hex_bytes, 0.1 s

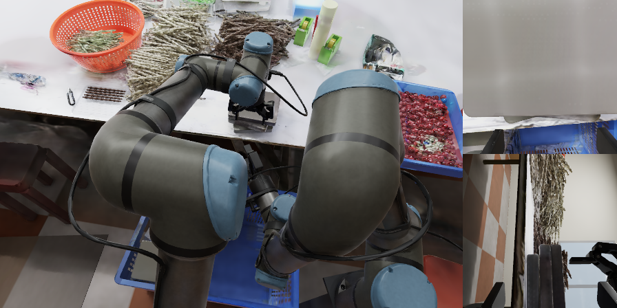R 48 811 506, -36 -1 93, 0 -100 -1, 87. L 64 771 609, 0 100 -1, 97 0 -23, 88. Camera 844, 0 85 52, 100 0 0

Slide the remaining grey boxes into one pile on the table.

800800800800800800001809825849800800800000
